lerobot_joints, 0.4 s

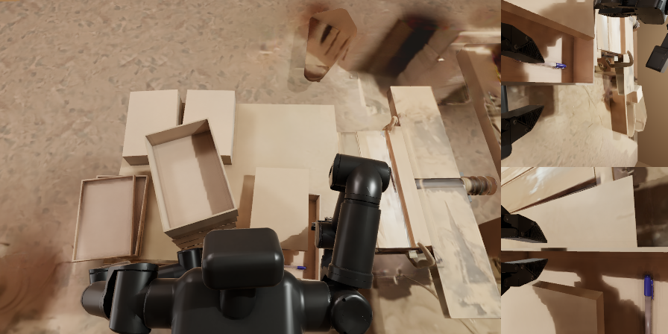R joints 69 -169 9 -137 12 52 2, 295 -295 100, 34 -2 -94, 6 100 0, 25. L joints -8 44 -74 -119 3 20 -20, 101 -106 96, -6 -82 -57, -100 8 0, 66. Camera 1 -33 1341, 40 2 -91, 2 -100 -1
{"right_j1.pos": 68.7, "right_j2.pos": -168.7, "right_j3.pos": 8.6, "right_j4.pos": -137.5, "right_j5.pos": 12.0, "right_j6.pos": 51.7, "right_j7.pos": 1.9, "right_grip.pos": 24, "left_j1.pos": -8.3, "left_j2.pos": 43.5, "left_j3.pos": -74.3, "left_j4.pos": -119.2, "left_j5.pos": 2.9, "left_j6.pos": 20.1, "left_j7.pos": -19.8, "left_grip.pos": 64}

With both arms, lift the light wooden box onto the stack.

{"right_j1.pos": 71.3, "right_j2.pos": -166.2, "right_j3.pos": 7.1, "right_j4.pos": -133.5, "right_j5.pos": 13.8, "right_j6.pos": 50.2, "right_j7.pos": 4.0, "right_grip.pos": 24, "left_j1.pos": -8.3, "left_j2.pos": 42.1, "left_j3.pos": -74.7, "left_j4.pos": -116.7, "left_j5.pos": 2.2, "left_j6.pos": 19.1, "left_j7.pos": -19.5, "left_grip.pos": 30}
